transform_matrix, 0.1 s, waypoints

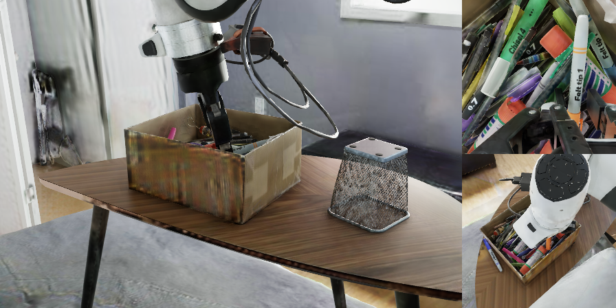R 652 102 81, -18 -18 -97, -70 71 -1, 28. Camera 179 780 381, 53 -78 -35, -83 -56 0
matrix: -0.691 -0.700 -0.178 0.652 -0.675 0.714 -0.185 0.102 0.257 -0.007 -0.967 0.081; gripper: 0.028

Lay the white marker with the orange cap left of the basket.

matrix: -0.692 -0.700 -0.179 0.652 -0.676 0.714 -0.182 0.103 0.255 -0.004 -0.967 0.080; gripper: 0.029
